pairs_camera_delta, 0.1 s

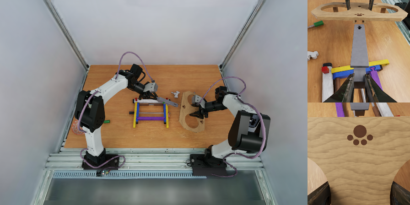R 233 48 832, -74 21 64, 22 -82 53, 61. L 11 -29 803, 81 45 38, -22 82 -53, 14. Camera 858, 0 -51 -86

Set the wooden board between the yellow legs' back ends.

R: position x=+1 y=+0 z=+1 rotation rx=-0.1 ry=+0.1 rz=-0.1 grip=-41 | L: position x=+8 y=+2 z=+1 rotation rx=+0.5 ry=+0.8 rz=+0.4 grip=-14
